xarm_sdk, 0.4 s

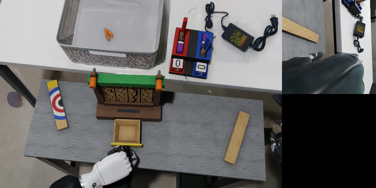R 398 -300 41, 74 37 -56, 62 -7 78, 26, tips -29 86 167, -31 136 176, -32 98 117, -51 101 113, -69 103 108. L 324 108 -66, 80 -17 -58, 4 -94 33, 16, tips -12 102 167, -14 139 177, 0 104 118, 20 108 119, 38 109 119. Camera 150 50 875, 36 3 -93, 8 -100 0
right.set_servo_cartesian([398.2, -300.2, 41.1, 125.5, -16.4, 105.2])
right.set_gripper_position(234)
right.move_thumb(-29.1, 86.0, 167.0)
right.move_index(-31.2, 135.7, 176.3)
right.move_middle(-32.5, 97.8, 116.8)
right.move_ring(-51.2, 100.5, 112.9)
right.move_little(-68.8, 102.9, 107.6)
left.set_servo_cartesian([324.2, 107.6, -66.0, 149.9, -48.1, 25.8])
left.set_gripper_position(146)
left.move_thumb(-12.2, 101.6, 166.9)
left.move_index(-13.9, 139.3, 177.2)
left.move_middle(0.2, 104.3, 117.6)
left.move_ring(19.8, 107.6, 119.2)
left.move_little(37.6, 109.4, 119.4)

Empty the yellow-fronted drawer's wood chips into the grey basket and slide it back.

right.set_servo_cartesian([398.3, -300.2, 41.2, 125.5, -16.5, 105.2])
right.set_gripper_position(286)
right.move_thumb(-29.1, 86.2, 166.9)
right.move_index(-31.2, 135.3, 176.2)
left.set_servo_cartesian([327.7, 107.2, -65.2, 149.4, -48.2, 26.1])
left.set_gripper_position(0)
left.move_thumb(-12.2, 101.0, 167.1)
left.move_index(-13.9, 139.4, 177.2)
